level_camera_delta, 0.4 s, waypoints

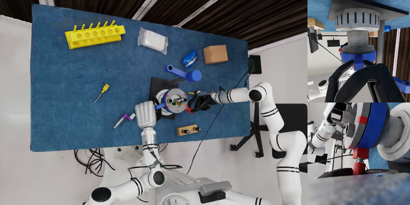R 577 846 29, -83 27 -48, 9 93 36, 19, tips -10 99 115, -28 116 144, -26 72 85, -38 80 64, -56 81 57. L 415 849 44, 92 22 33, -34 -1 94, 17, tips 21 98 108, 47 119 135, 41 79 83, 54 82 67, 68 86 54. Camera 967, 42 91 6, 91 -42 0

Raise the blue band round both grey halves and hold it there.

R500500500501500501513t499499503i500503501 L502500499499500501483t500500500i500499500
